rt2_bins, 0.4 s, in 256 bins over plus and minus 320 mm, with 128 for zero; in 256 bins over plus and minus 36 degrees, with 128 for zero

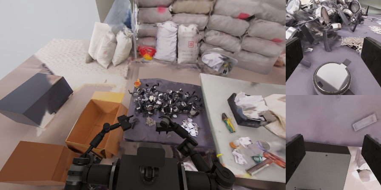R 404 -146 123, 0 -1 -100, 8 -100 1, 63. L 558 153 89, 56 -81 -17, -82 -57 0, 66. Camera -85 26 1214, 66 4 -75, 6 -100 1

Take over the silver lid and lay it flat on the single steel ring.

1 128 128 128 128 128 128 69 128 128 128 128 128 128 59
